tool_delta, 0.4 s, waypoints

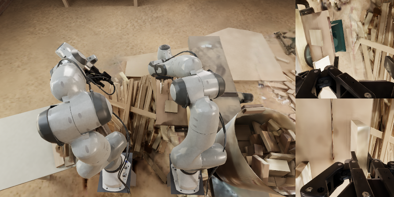R 92 1012 766, 1 100 0, -100 1 3, 18. L -277 828 600, 52 85 -9, -84 53 16, 80. Camera 1127, -2 86 51, 100 2 0

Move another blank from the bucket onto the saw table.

R500500510500500500482 L500500501500500500501
